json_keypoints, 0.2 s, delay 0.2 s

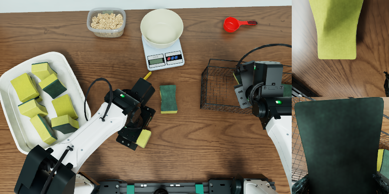R 315 -278 175, 56 -17 -81, 21 -92 33, 50. L 191 75 103, -9 -16 -98, 88 -47 0, 90. Camera 17 26 915, 34 3 -94, -1 -100 -4
{"right": {"points": [247.5, -258.5, 272.1, 307.2, -246.1, 163.0, 321.8, -310.6, 186.2]}, "left": {"points": [202.3, 94.2, 220.6, 239.6, 48.6, 102.5, 142.9, 100.7, 102.9]}}

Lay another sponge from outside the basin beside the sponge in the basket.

{"right": {"points": [277.9, -351.5, 276.2, 323.4, -326.2, 163.1, 313.3, -391.4, 163.7]}, "left": {"points": [204.4, 92.7, 220.1, 241.5, 48.6, 101.3, 144.2, 100.7, 102.8]}}
